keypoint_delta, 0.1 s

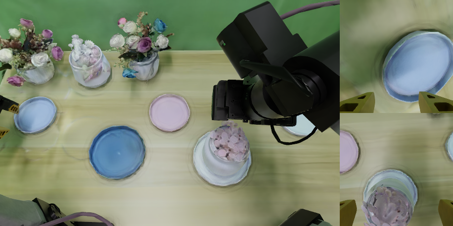R 139 391 224, 6 91 42, 100 -3 -8, 76. L -405 527 267, 12 96 24, 39 -27 88, 40. Camera 589, -1 88 48, 100 1 0

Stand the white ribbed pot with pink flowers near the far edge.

R496524471476510445483513492 L500500500498501496502499504
